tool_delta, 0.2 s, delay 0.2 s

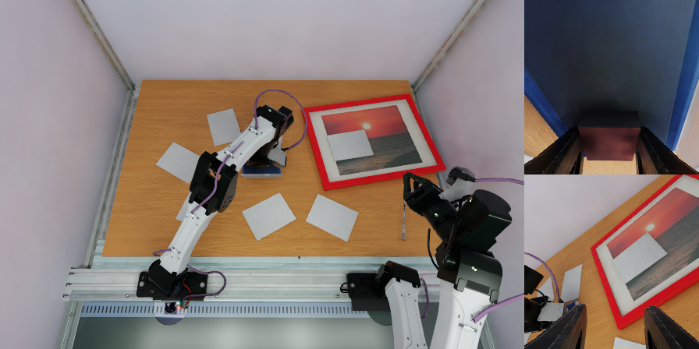R 371 611 259, -9 45 89, 81 55 -19, 37. L -19 859 436, -27 96 2, -14 -2 -99, 31. Camera 891, 1 91 41, 100 -1 0

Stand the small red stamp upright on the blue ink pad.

R500500500500500500499 L502501499500500501518
